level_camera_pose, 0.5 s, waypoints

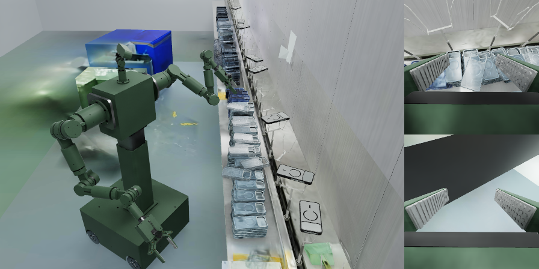R -150 1322 993, 62 66 -42, -56 0 -83, 85. L 248 983 2118, 68 72 -8, -15 2 -99, 85. Base. Head 59 28. Camera 1293, 0 54 84, 100 0 0
R462830498562566458444500417085 L562746779568572492485502401085 B500500500 E500500

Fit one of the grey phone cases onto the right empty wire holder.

L565768777545587479458500409085
